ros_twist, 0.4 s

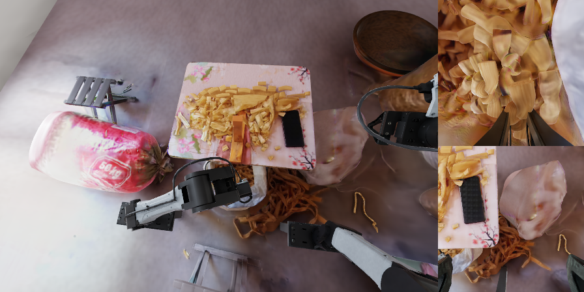R 271 -356 323, 49 -1 -87, -1 -100 1, 98. L 143 18 -222, 18 -1 -98, -86 -48 -15, 17. Camera 55 5 731, 32 9 -94, 11 -99 -5

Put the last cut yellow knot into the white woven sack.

right_twist: {linear: {x: 0.000, y: 0.000, z: 0.000}, angular: {x: 0.00, y: 0.00, z: 0.00}}
right_gripper: {position: 0.098}
left_twist: {linear: {x: 0.000, y: 0.001, z: -0.001}, angular: {x: 0.00, y: 0.00, z: 0.00}}
left_gripper: {position: 0.015}
